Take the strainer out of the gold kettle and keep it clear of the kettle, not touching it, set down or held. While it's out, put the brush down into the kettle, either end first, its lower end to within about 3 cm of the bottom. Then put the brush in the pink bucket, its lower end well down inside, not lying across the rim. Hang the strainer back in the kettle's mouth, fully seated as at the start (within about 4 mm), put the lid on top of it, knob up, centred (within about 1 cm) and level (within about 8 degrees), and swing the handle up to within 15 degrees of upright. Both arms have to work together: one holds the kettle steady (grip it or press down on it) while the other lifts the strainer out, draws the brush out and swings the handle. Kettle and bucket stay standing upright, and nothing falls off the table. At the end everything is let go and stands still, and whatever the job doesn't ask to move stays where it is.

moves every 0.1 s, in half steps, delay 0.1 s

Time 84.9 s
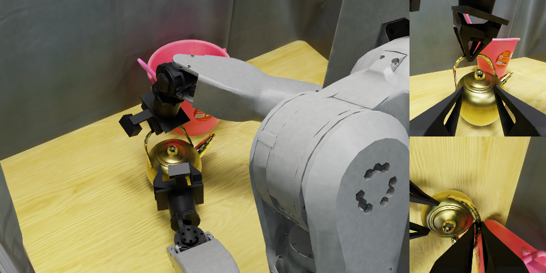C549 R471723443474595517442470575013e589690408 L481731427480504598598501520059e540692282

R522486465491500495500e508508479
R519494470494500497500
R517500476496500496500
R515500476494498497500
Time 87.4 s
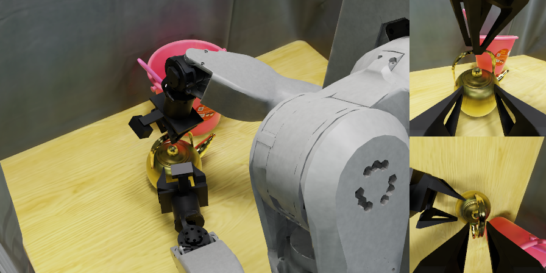C549 R481712432480597510439480577032e592691407 L485728422481510598598500519059e542690277

R496454504 L499442470511500505500
R497470506e506478568 L497460490508500503500
R503486526e504488538 L495466509508500503500
R503502512 L491462513511500505500
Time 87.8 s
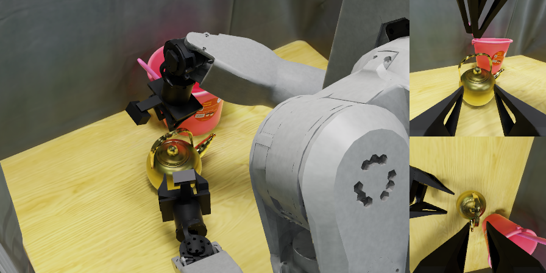C549 R480704432478597510440479577032e592689414 L485726416481511598598500519059e544687271

R502504500 L491462511511500505500
L493462511511500505500
L495472509508500503500
L496484504
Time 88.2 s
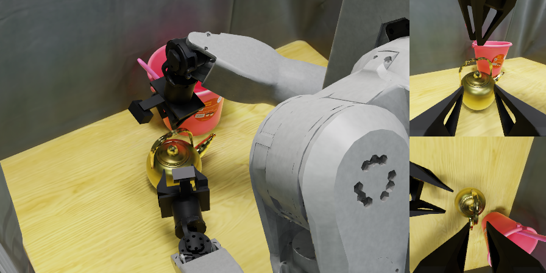C549 R481705433479597511440478577032e593689416 L485723417481507598598501519059e543687271

L498494502
L500496500
hold
hold
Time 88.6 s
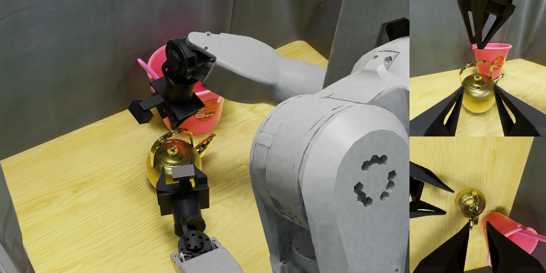C549 R480705433479597511440478577032e593689416 L484722418481506598598501519059e543687272

hold
hold
hold
hold
